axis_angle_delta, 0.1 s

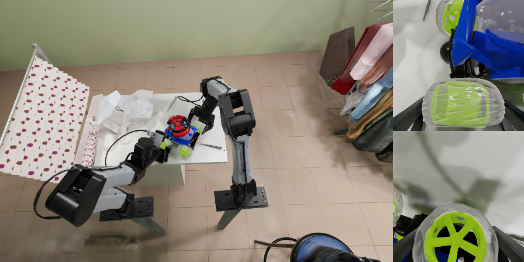R 325 -72 41, -32 46 -83, -41 -85 -32, 71. L 257 80 38, 71 -40 -58, -47 -88 3, 71. Camera -196 -41 941, 49 -3 -87, -8 -100 -1

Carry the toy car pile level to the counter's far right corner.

right position: 0.7 -3.1 -0.8; rotation: -0.97 -0.20 -0.11 6.1; gripper: 5.8
left position: 0.1 3.0 -1.1; rotation: 0.44 -0.02 0.90 7.1; gripper: 5.8
